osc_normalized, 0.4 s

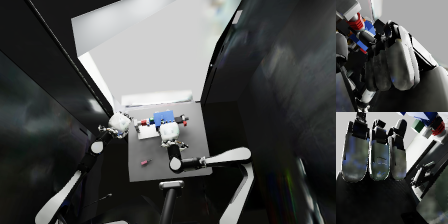R 439 30 164, 30 66 -69, -93 3 -37, 77, tips 44 120 73, 49 20 82, 23 78 2, 36 76 -13, 48 75 -28. L 461 231 204, 6 -50 -87, 86 -41 30, 18, tips 30 -97 64, 34 -56 69, 9 -85 -1, 27 -83 -16, 40 -82 -29. Camera 74 8 1189, 43 0 -90, -4 -100 -2

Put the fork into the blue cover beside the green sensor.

[0.000, 0.000, 0.000, 0.000, 0.000, 0.000, -0.72, 0.000, 0.000, 0.000, 0.000, 0.000, 0.000, 0.000, 0.000, 0.000, 0.000, 0.000, 0.000, 0.000, 0.000, 0.000, -0.249, -0.080, -0.192, -0.174, 0.199, 0.295, 0.68, 0.000, 0.000, 0.000, 0.000, 0.000, 0.000, 0.000, 0.000, 0.000, 0.000, 0.000, 0.000, 0.000, 0.000, 0.000]
